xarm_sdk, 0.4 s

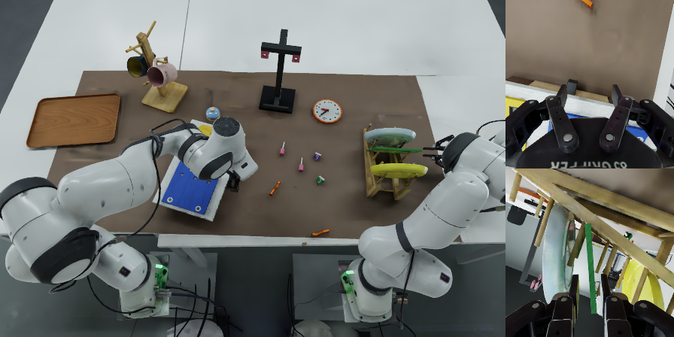R 422 -642 112, 16 96 -23, -94 8 -35, 23. L 292 66 121, 0 -3 -100, -100 4 -1, 66. Camera -168 -4 1145, 44 1 -90, 2 -100 0
right.set_servo_cartesian([422.4, -642.3, 112.4, -123.1, 65.6, -40.3])
right.set_gripper_position(220)
left.set_servo_cartesian([292.4, 66.1, 121.3, -179.7, -1.5, -92.6])
left.set_gripper_position(637)

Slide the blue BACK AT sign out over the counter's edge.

right.set_servo_cartesian([422.6, -641.8, 112.4, -122.9, 65.5, -40.0])
right.set_gripper_position(216)
left.set_servo_cartesian([265.0, 127.8, 118.2, -179.9, -0.1, -106.3])
left.set_gripper_position(639)
